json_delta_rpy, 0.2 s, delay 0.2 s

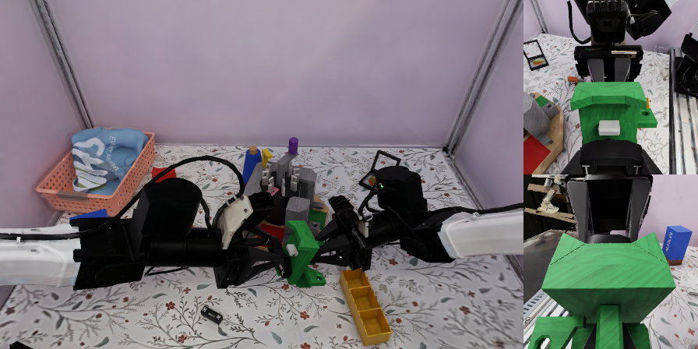R 196 -62 186, -30 94 -13, 95 30 -1, 14. L 173 6 223, 26 -89 -38, -96 -28 1, 44. Camera -171 12 679, 76 2 -65, 2 -100 0

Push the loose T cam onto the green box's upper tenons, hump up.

{"right": {"grip": 0.00}, "left": {"position": {"x": 1.0, "y": -2.2, "z": -1.9}, "rotation": {"roll": 0.2, "pitch": 0.2, "yaw": -0.1}, "grip": 0.00}}
